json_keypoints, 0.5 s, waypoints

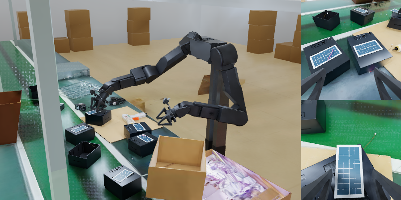R 680 -248 98, 63 20 -75, 36 -93 5, 67. L 381 169 143, 86 -23 -45, -26 -96 0, 84. Camera 971 1695 867, -31 -89 -34, -94 33 0
{"right": {"points": [604.7, -272.2, 188.5, 664.5, -207.3, 96.2, 695.6, -288.8, 100.3]}, "left": {"points": [277.4, 197.2, 198.0, 366.8, 118.9, 143.5, 394.2, 219.1, 143.5]}}

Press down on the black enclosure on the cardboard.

{"right": {"points": [605.3, -266.5, 185.6, 663.7, -200.9, 92.7, 695.8, -282.7, 96.8]}, "left": {"points": [277.4, 197.0, 198.0, 366.7, 118.2, 143.5, 394.4, 219.6, 143.5]}}
